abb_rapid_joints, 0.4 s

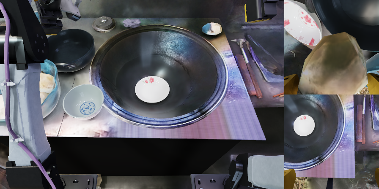R joints -12 76 98 -84 -6 -10, 272 -270 327, 49 1 -87, 0 -100 -1, 93. L joints 0 134 134 -76 -34 68, 498 328 178, 19 56 -80, -84 -32 -43, 75. Camera -64 0 544, 57 1 -82, 0 -100 -1
T_ROB_R: MoveAbsJ [-12.2,76.0,98.1,-83.6,-6.2,-10.3], vmax, fine, tool0;
T_ROB_R: g_MoveTo 92.9;
T_ROB_L: MoveAbsJ [0.4,134.3,134.3,-76.3,-33.9,67.7], vmax, fine, tool0;
T_ROB_L: g_MoveTo 75.4;

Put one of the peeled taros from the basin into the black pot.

T_ROB_R: g_MoveTo 93.0;
T_ROB_L: MoveAbsJ [0.6,144.1,134.7,-75.4,-33.8,68.5], vmax, fine, tool0;
T_ROB_L: g_MoveTo 35.1;
